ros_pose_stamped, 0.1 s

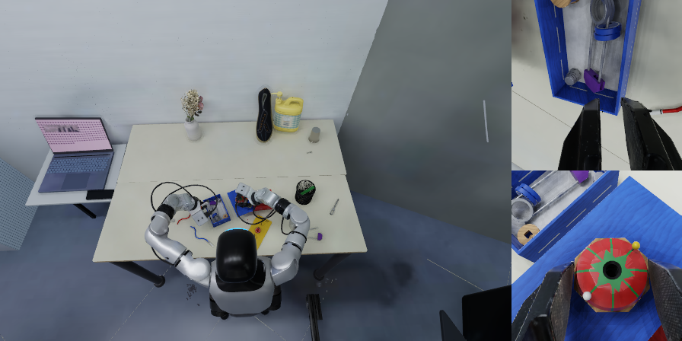R 364 9 83, 27 64 -72, 92 -39 -1, 44. L 327 173 101, 27 -28 -92, -37 85 -37, 14. Camera -195 -49 1213, 54 -1 -84, -5 -100 -1
right_pose: {position: {x: 0.3637, y: 0.0087, z: 0.0830}, orientation: {x: -0.775, y: -0.509, z: -0.309, w: 0.210}}
right_gripper: {position: 0.0439}
left_pose: {position: {x: 0.3271, y: 0.1728, z: 0.1012}, orientation: {x: -0.213, y: 0.957, z: -0.169, w: 0.106}}
left_gripper: {position: 0.0137}

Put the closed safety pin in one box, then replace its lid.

right_pose: {position: {x: 0.3588, y: 0.0438, z: 0.1004}, orientation: {x: -0.775, y: -0.509, z: -0.308, w: 0.214}}
right_gripper: {position: 0.0000}
left_pose: {position: {x: 0.3219, y: 0.1813, z: 0.1087}, orientation: {x: -0.203, y: 0.943, z: -0.236, w: 0.118}}
left_gripper: {position: 0.0142}
